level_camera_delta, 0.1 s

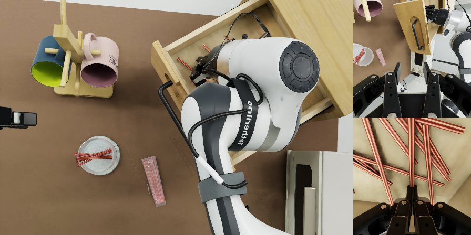R 126 783 204, -23 94 26, -74 0 -67, 3. L -196 603 51, 84 54 1, 54 -84 1, 44. Camera 1010, 9 99 10, 100 -9 0

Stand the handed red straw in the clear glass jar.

R501460495500495499497 L500500500500500500501
